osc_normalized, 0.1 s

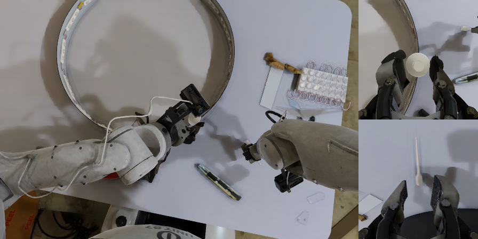R 329 -200 46, 2 2 -100, -64 77 0, 36. L 367 -9 148, 53 -48 -70, -67 -74 0, 33. Camera 220 3 897, 18 3 -98, 19 -98 0

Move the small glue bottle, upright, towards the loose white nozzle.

[0.000, 0.000, 0.000, 0.000, 0.000, 0.000, 0.40, -0.014, -0.055, -0.045, -0.001, -0.005, 0.040, 1.00]
